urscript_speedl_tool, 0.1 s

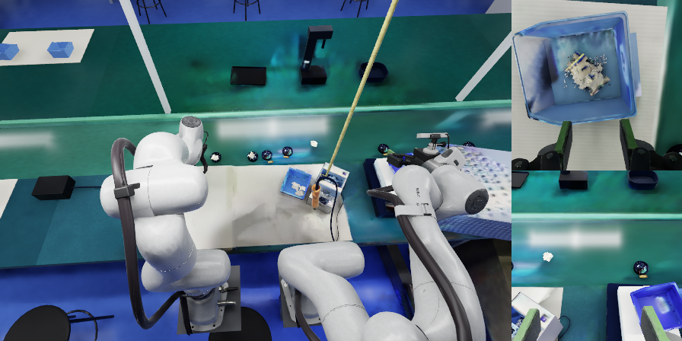R 520 786 561, -6 55 83, 100 0 7, 86. L -298 1060 642, -20 98 -2, -14 -1 99, 44. Camera 1176, 0 85 52, 100 0 0

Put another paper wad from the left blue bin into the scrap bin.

speedl(in_tool([0.000, 0.000, 0.000, 0.00, 0.00, 0.00]), a=5) # right
rq_move(0) # right
speedl(in_tool([0.021, -0.023, 0.003, -0.01, -0.17, -0.26]), a=5) # left
rq_move(172) # left
